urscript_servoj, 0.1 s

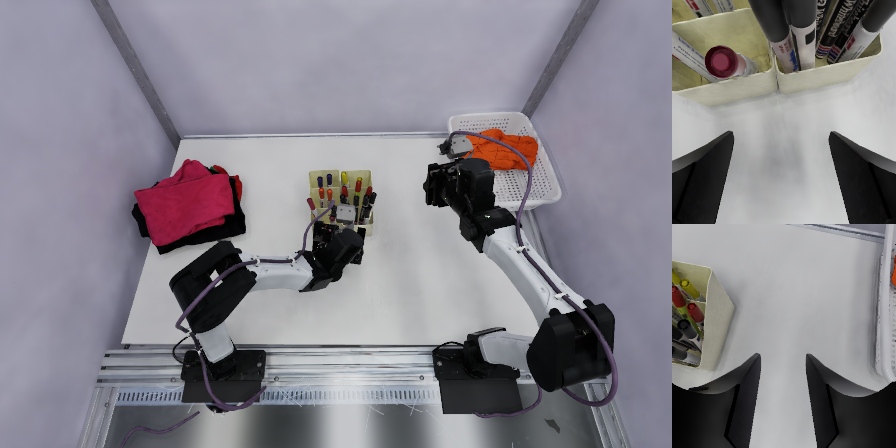R joints 13 72 55 -9 0 0, 385 -213 231, 88 21 -43, 23 -97 0, 35. L joints -55 101 49 11 -37 -26, 309 18 72, 84 -15 -52, -18 -98 -1, 78. Camera -160 16 970, 51 1 -86, 0 -100 -2
servoj([0.2259, 1.2517, 0.9557, -0.1562, 0.0054, -0.0059]) # right
rq_move(149) # right
servoj([-0.9599, 1.7558, 0.8567, 0.1870, -0.6537, -0.4562]) # left
rq_move(19) # left

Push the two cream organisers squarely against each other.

rq_move(146) # right
servoj([-0.9497, 1.9524, 1.0264, 0.0248, -0.7434, -0.6760]) # left
rq_move(5) # left
